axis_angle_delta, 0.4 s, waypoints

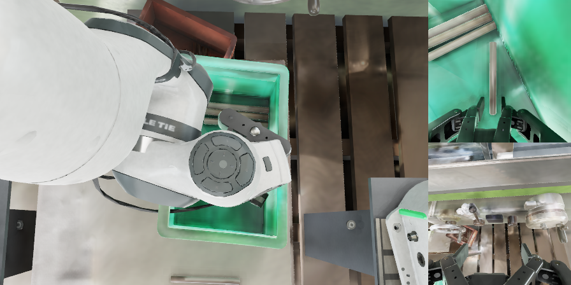R 346 -493 467, 49 2 -87, -4 -100 -4, 89. L 69 -79 21, 3 -12 -99, -52 -85 9, 33. Camera 1 -7 809, 18 -5 -98, 0 -100 5

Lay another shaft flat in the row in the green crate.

left position: 0.0 0.4 0.5; rotation: 0.86 0.47 0.19 0.1; gripper: 0.0
